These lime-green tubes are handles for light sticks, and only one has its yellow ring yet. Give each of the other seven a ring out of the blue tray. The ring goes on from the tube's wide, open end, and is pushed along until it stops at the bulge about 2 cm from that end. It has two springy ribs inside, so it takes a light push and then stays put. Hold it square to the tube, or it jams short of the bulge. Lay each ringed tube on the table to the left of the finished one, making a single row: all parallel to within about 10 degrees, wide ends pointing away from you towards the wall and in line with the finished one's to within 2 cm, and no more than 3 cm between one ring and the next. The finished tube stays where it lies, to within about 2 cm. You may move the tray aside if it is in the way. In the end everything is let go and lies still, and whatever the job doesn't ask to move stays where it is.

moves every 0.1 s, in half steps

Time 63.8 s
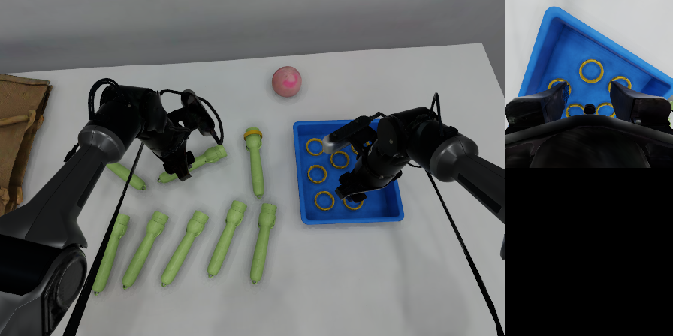C567 R556671314500600501414500449053 L468671331512598513451494587044

hold
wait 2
R498512498 L498510496
R498524496498502500500 L497518494496500500500
R497528494 L497522492
R497528492 L497524494
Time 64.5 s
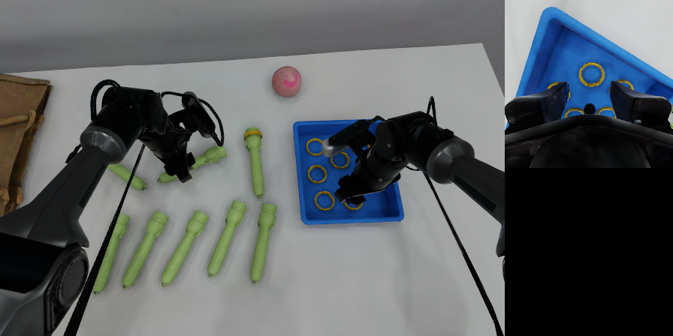C567 R556674313500600501414500449053 L468672330512599512451496587044

R495522493 L495522493496500502500
R494520495 L494520495
R492518495 L494518497
R492516495 L494518499
R492516497 L496520500
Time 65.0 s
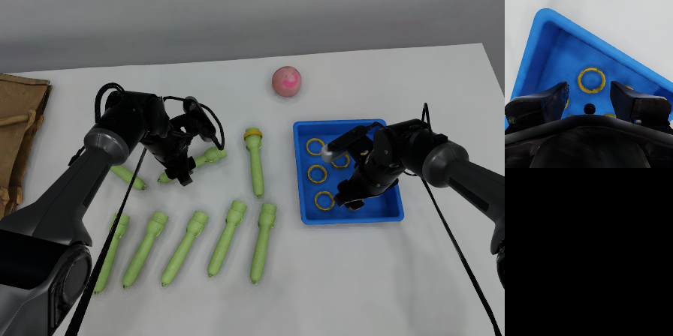C567 R556677313500600501414500449053 L468675329512599510451497587044

R492512497 L496516500
R492506497 L496512500
R492504497 L496508502
R492502497 L496506502
R492502497 L496506502
R492502497 L496504502
R492502497 L496504502
R494502497 L496506502
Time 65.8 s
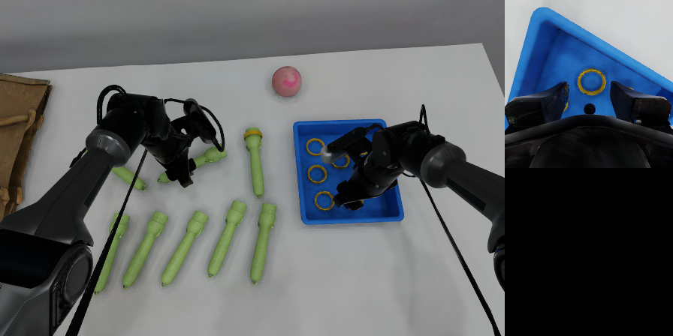C567 R556679313500600501413500450053 L467676329511599510451497587044

R496500498 L496504502
L496504502
L496506502
L496506502
L496504502
L496504502
L496504502
R498512500 L496518502498500500500
R498522502 L496532504496500502500
R498530502 L498540504
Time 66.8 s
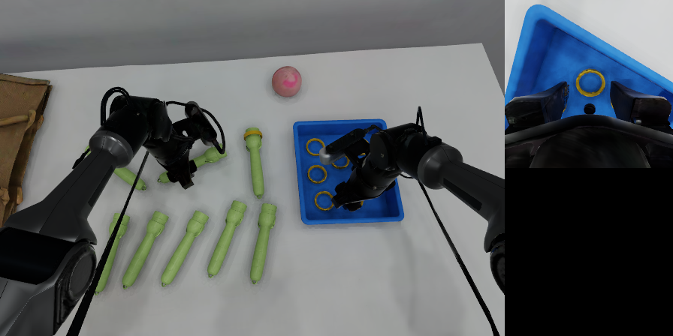C567 R556681313500600501413500450053 L468680329511599508452498587044

R498532500 L498536504496500502500
R498528498 L497526506
R498522500 L497520506
R498514500 L497510506
R500506500 L495504506
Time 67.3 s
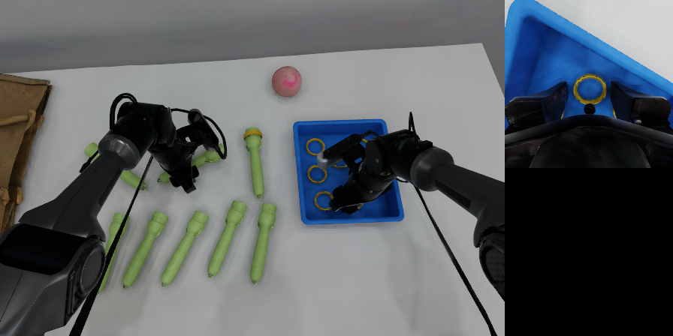C567 R556685313500600501414500450053 L468685328510599505452500588044

R500504500500500500460 L497500508502500500460
R500506500500500500460 L497498508502500500460
R500506498500500500461 L497498508502500500473
R500506498500500500462 L495498506500500500479
R500506498500500500462 L496498504500500500479
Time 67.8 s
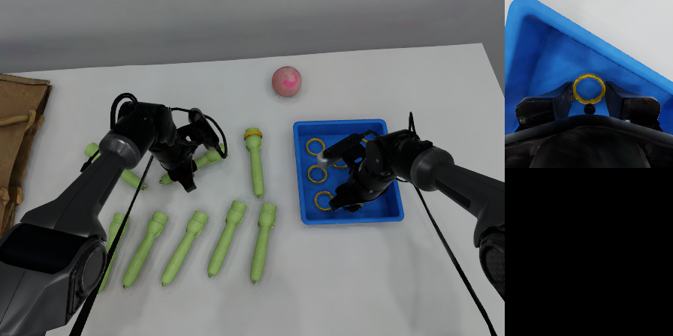C567 R556685313500600501414501450040 L468685329511599506452500588022

R500506498 L496498504500500500480
R498472498 L494466501504500498490
R498438500 L492436499506500499490
R474410482495500510490 L490402479509504493490
R447394465490498519490 L489380465509506487490
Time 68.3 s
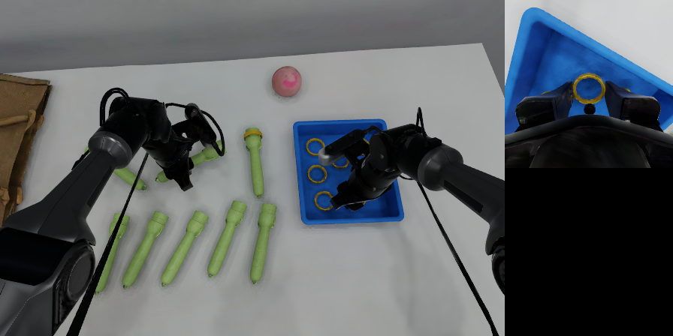C567 R554677311498600500413498451040 L467676327512599507453499588022

R427412459490498525490 L490392453510508483490
R422434455487494529490 L490412451510508483490
R422450455489494529490 L490428451510508483490
R447466467492494519490 L493454467507504489483
R447468465492496521490 L493456465509504489483
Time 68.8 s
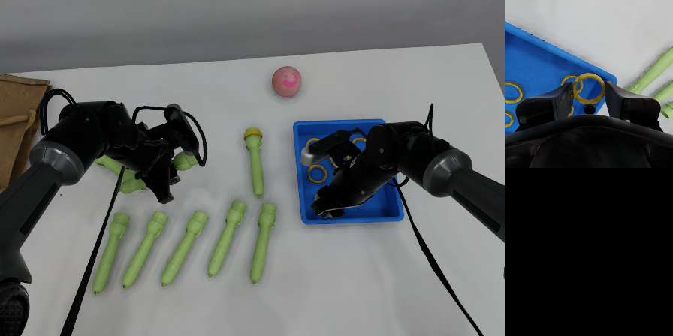C567 R540667304481598494416480450040 L466660317523597510458500591018

R441466461490496523490 L492452455509504489483
R430460454487494529490 L491446443509504487490
R447466465492494521490 L493458463509502491490
R447464463492494523490 L493462461511502491490
R441460461492494525490 L490462451511502489490
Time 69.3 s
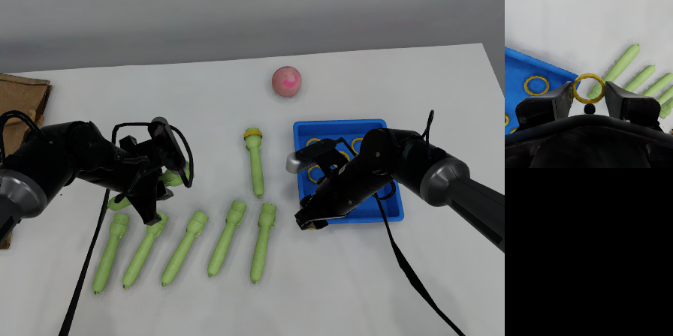C567 R529663297467593488420465451040 L465653306530595513461499592018

R430452456491494531490 L488458437511504487490
R449460467494494524490 L492468457509502491490
R447456465494494524490 L492472455511500493490
R441452461492494527490 L489474445513498491490
R434444456491494531490 L488472431513500489490
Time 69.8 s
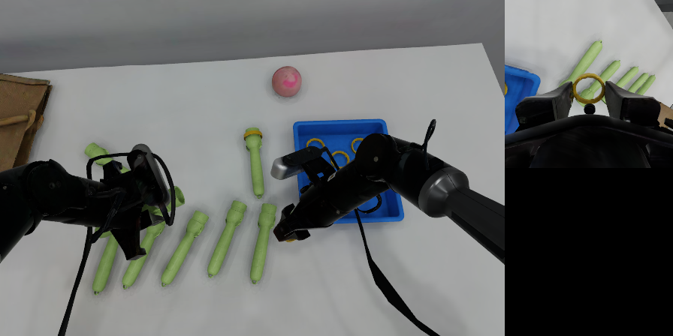C567 R517657290452586483427450453040 L464647294536591518463497593017

R451454465494494524490 L492478455511500493490
R451450465496494526490 L492484453511498493490
R445444461493494530490 L489486443513498493490
R437436458493494535490 L487488426513498493490
R435428458493494537490 L489492425513498493490
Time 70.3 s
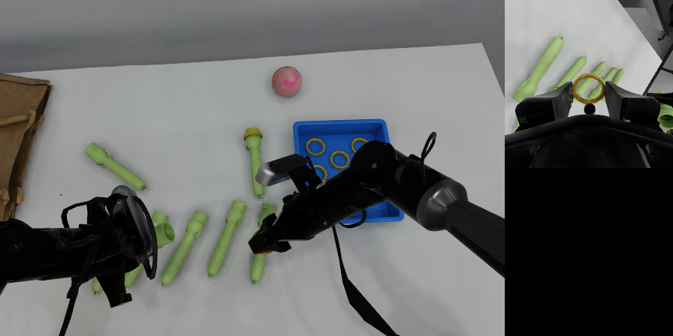C567 R506649283437575479438435456040 L463644280541588523464492593017

R436422456495494538490 L489498427513496493490
R440422456495494538490 L488502433513496493490
R439420458497494538490 L489504443512496495490
R443424461497496538490 L490504457510496497490
R449428465497496534490 L491504467508496499490
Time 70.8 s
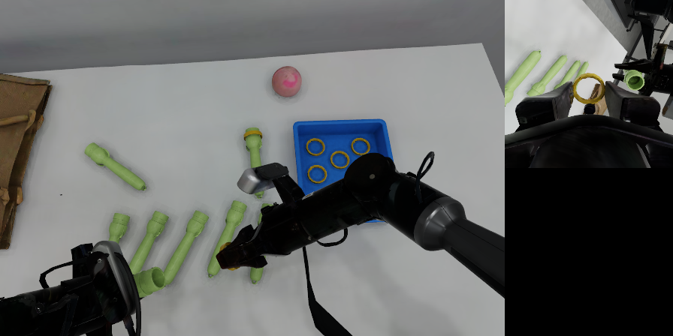C567 R494638276422558477454422458040 L461644266544585529463487592017

R462442473498496526490 L494502479506496499490
R466454477500496522490 L495500490
R468464479500496518490 L496500498
R470470481501496516490 L496498502
R473472486501496514490 L496498502
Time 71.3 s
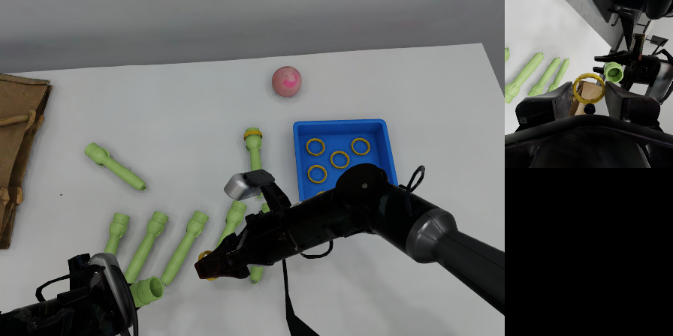C567 R487632272417549475462416460040 L461645264544584531462486592017

R477476488503496512490 L496498502
R481484492503496508490
R480490494501496506490
R480494494501498506490
R480492496503498506490
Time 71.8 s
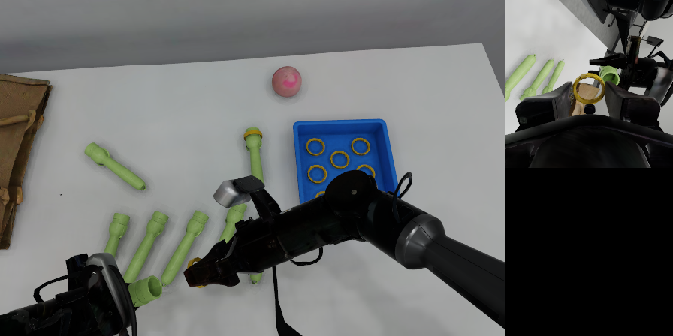C567 R484633270416548475464416460040 L460645264544584532461486591017

R484488499503498506490
R490486499503498506490
R494486501503496506490
R494486501503496506490
R494484499503496506490
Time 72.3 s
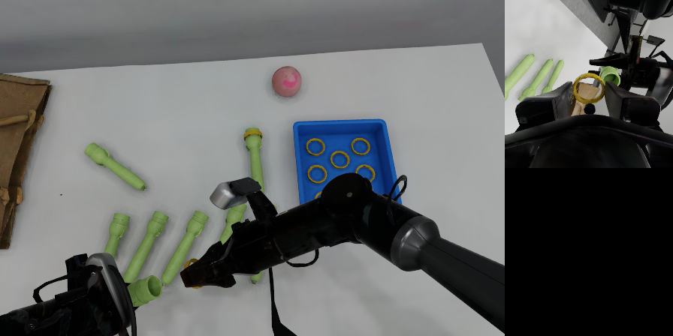C567 R483633270416548475464416460040 L460645264544584532461485591017

R494484499503496506490
R494482499503496506490
R494482499503496506490
R494482499503496506490
R494482499503496506490
R494482499503496506490
R496484500501498506490
R496488498
R498492498
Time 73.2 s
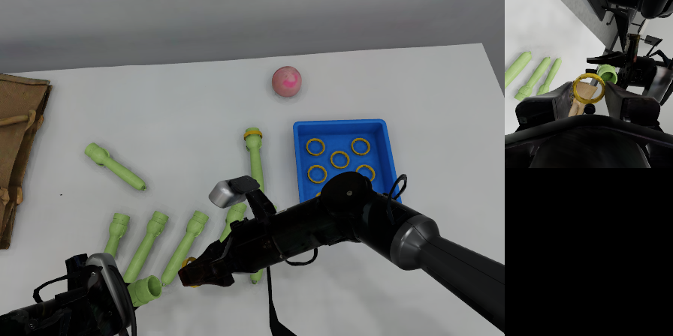C567 R482632270415546475466415459040 L460645264544584532461485591017

R500494498
R500494498
R500494498
R500494498
R500494498
R500494498
R500496498
R500496500
hold
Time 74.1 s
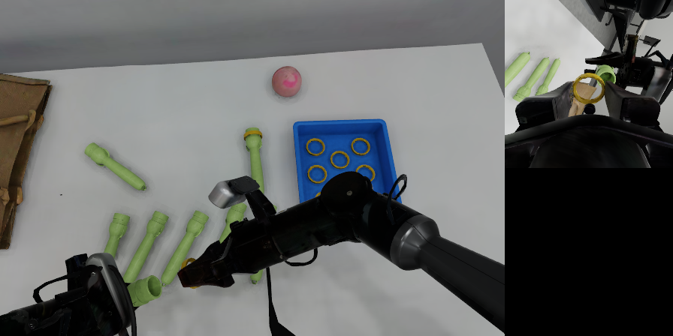C567 R482632270415546475466415459040 L460645264544584532461485591017

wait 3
L514504505
L525508510
L533510513
L531512511
L527510512
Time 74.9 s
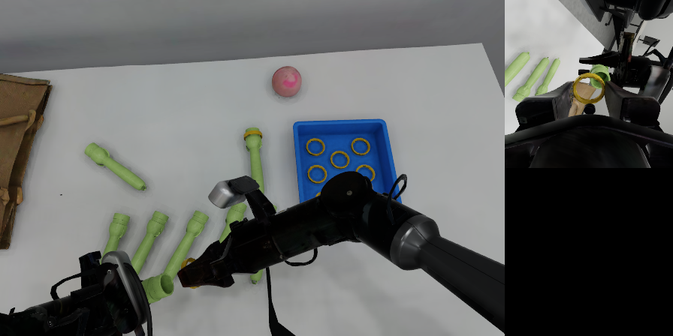C567 R482632270415546475467415459040 L464646266543584533462484591017

L519504510
L517502512
L519502512
L521502514
L521502514
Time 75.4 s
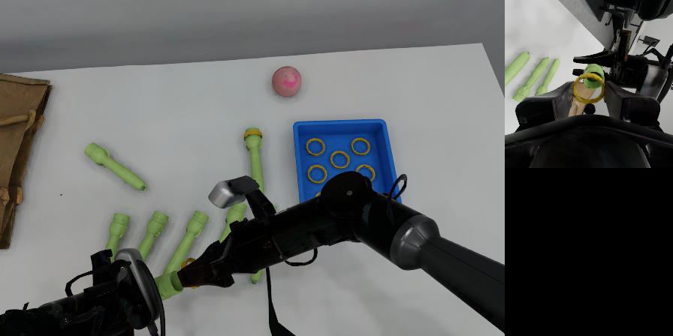C567 R482632270415546475467415459040 L467647267543584532462485591017

L519502514
L513500511
L509500509
L507498507
L507498507
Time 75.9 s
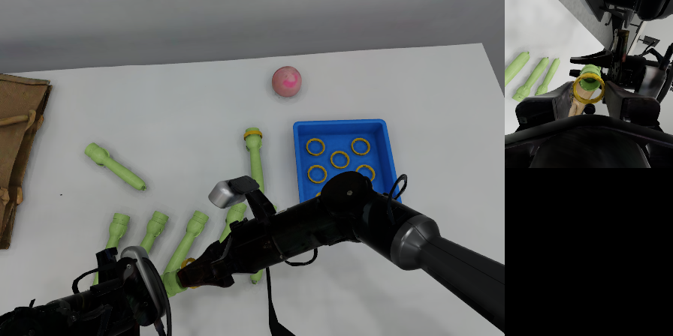C567 R482631270415546475467415459040 L469647267543584532461485591017

L505498507
L505498507
L505498507
L505498507
L505498507
L505498507
L505500507
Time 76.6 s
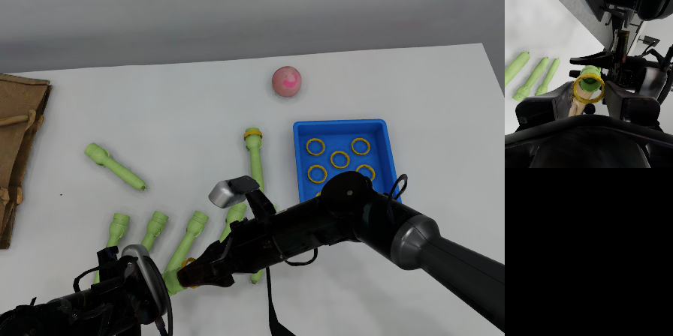C567 R482631270415546475467415459040 L469647268543584532461485591017

L504500504
hold
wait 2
R496502500
R494504497500502502490
R490506497
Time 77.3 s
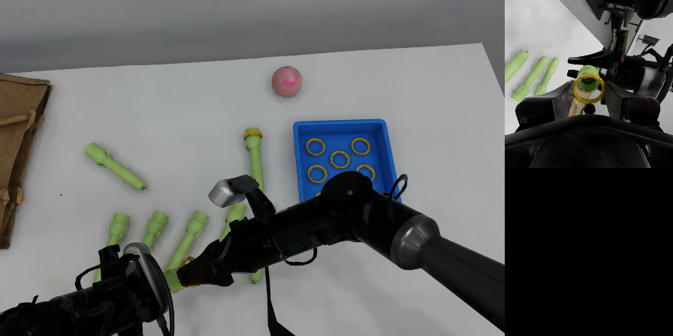C567 R482631270414544475468415459040 L469647268543584532461485591017

R488510495500502502490
R493514493
R497516494
R499518494
R501520494
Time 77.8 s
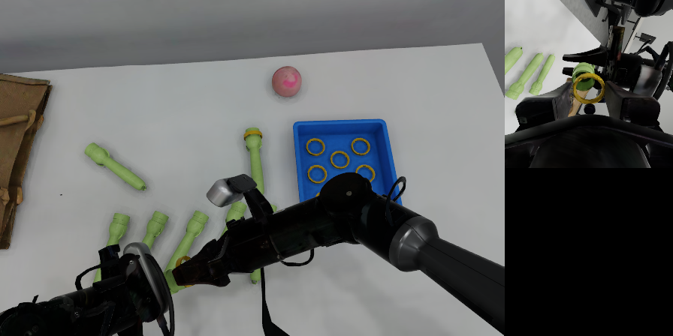C567 R481630270413543476470414459040 L469647268543584532461485591017

R501520494
R501518494
R497520494
R493522493
R493522493
R495522493
R496520496
R498518496
